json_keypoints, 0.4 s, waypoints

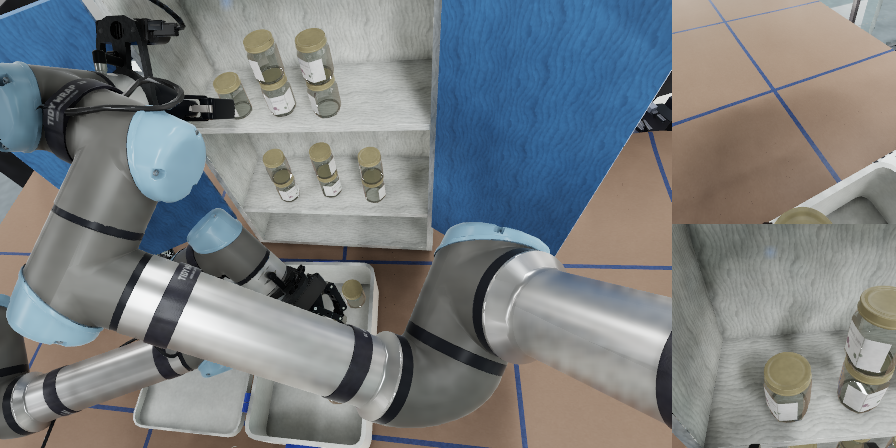R 604 121 528, 72 -10 -68, -12 -99 1, 72. L 338 -55 201, -33 -56 -76, -87 50 1, 47. Camera 149 -198 923, 51 20 -84, 10 -98 -18
{"right": {"points": [517.2, 132.8, 609.9, 609.7, 166.9, 527.6, 598.4, 75.9, 528.2]}, "left": {"points": [377.1, 11.6, 292.2, 308.4, -38.3, 201.0, 366.7, -72.0, 200.4]}}

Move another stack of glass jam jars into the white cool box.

{"right": {"points": [532.8, 162.2, 623.1, 627.4, 190.5, 541.0, 610.4, 100.6, 541.5]}, "left": {"points": [376.9, 11.1, 292.5, 325.4, -48.6, 201.0, 349.2, -62.3, 200.7]}}
